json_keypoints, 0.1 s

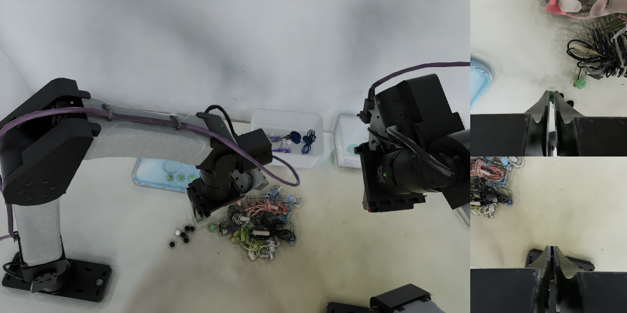R 162 -235 201, 39 11 -91, 26 -97 0, 4. L 167 59 22, -3 4 -100, -79 -62 0, 5. Camera -107 -58 715, 53 8 -85, 16 -99 0
{"right": {"points": [114.8, -247.7, 310.3, 159.0, -223.5, 200.7, 165.2, -246.2, 200.7]}, "left": {"points": [169.8, 53.9, 141.5, 157.0, 51.0, 21.6, 176.6, 66.3, 21.7]}}

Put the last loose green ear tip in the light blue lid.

{"right": {"points": [114.9, -247.7, 310.5, 159.6, -225.3, 201.0, 164.8, -244.6, 201.0]}, "left": {"points": [171.2, 53.6, 161.1, 162.3, 48.2, 41.2, 178.0, 60.5, 41.1]}}
